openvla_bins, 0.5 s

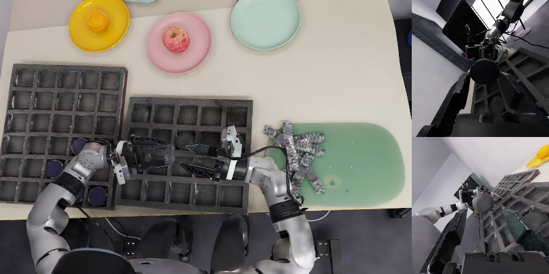R -39 43 754, -98 -22 3, 14 -52 85, 64. L -92 39 761, 99 0 -14, 7 86 51, 48. Camera 867, -16 -22 -96

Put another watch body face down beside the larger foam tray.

101 128 131 129 128 128 202 128 128 128 127 128 128 115
